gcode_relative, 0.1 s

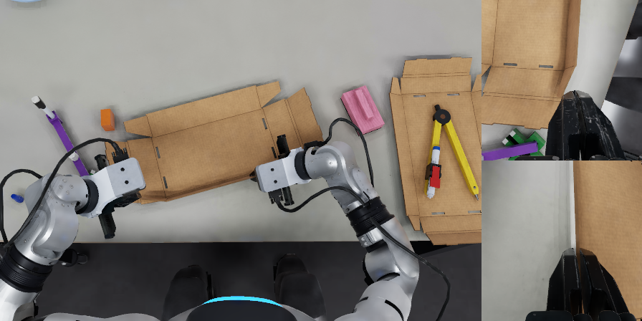R 295 -15 44, -1 72 -69, 91 29 29, 2. L 232 185 132, 20 -46 -86, -92 -39 -1, 0. Camera 60 6 938, 28 1 -96, 3 -100 0

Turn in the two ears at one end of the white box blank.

T1 G91 G1 X2.3 Y0.9 Z0.4 A-1.0 B3.2 C0.0 S0.0
